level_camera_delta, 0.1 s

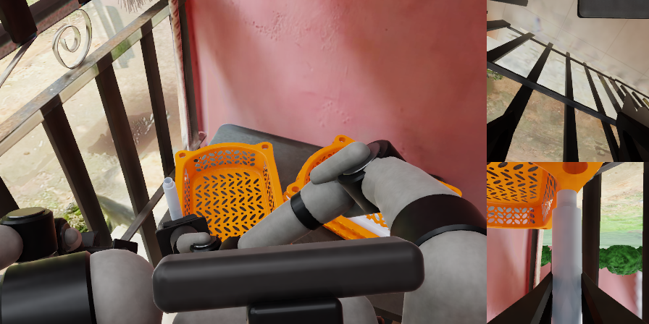R -150 781 577, -28 51 81, -94 3 -34, 22. L -294 724 397, 0 100 -1, 9 -1 -100, 88. Camera 948, -1 72 70, 100 1 0

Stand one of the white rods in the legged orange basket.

R499505496498500501478
